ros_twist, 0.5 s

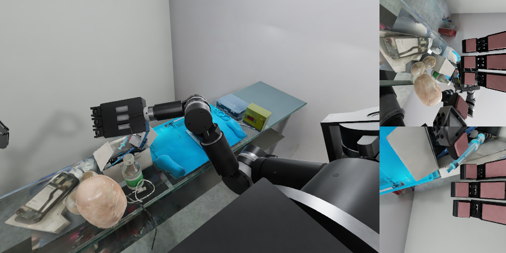R 628 -120 124, -1 50 -87, 96 24 12, 17, tips -22 94 157, -26 115 144, -41 127 114, -37 146 89. L 588 174 282, -59 -78 19, -74 62 26, 40, tips -21 -99 156, -32 -139 155, -37 -159 131, -36 -177 103. Base. Head -36 41. Camera 96 -37 595, 61 -43 -66, -58 -82 0

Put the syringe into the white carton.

right_twist: {linear: {x: 0.000, y: 0.002, z: -0.010}, angular: {x: 0.00, y: 0.00, z: 0.00}}
right_gripper: {position: 0.016}
right_thumb: {thumb_x: 0.000, thumb_y: 0.000, thumb_z: 0.000}
right_index: {index_x: 0.000, index_y: 0.000, index_z: 0.000}
right_middle: {middle_x: 0.000, middle_y: 0.000, middle_z: 0.000}
right_ring: {ring_x: 0.000, ring_y: 0.000, ring_z: 0.000}
left_twist: {linear: {x: 0.000, y: 0.000, z: 0.000}, angular: {x: 0.00, y: 0.00, z: 0.00}}
left_gripper: {position: 0.039}
left_thumb: {thumb_x: 0.000, thumb_y: 0.000, thumb_z: 0.000}
left_index: {index_x: 0.000, index_y: 0.000, index_z: 0.000}
left_middle: {middle_x: 0.000, middle_y: 0.000, middle_z: 0.000}
left_ring: {ring_x: 0.000, ring_y: 0.000, ring_z: 0.000}
cmd_vel: {linear: {x: 0.000, y: 0.000}, angular: {z: 0.000}}
head: {pan: 0.00, tilt: 0.00}
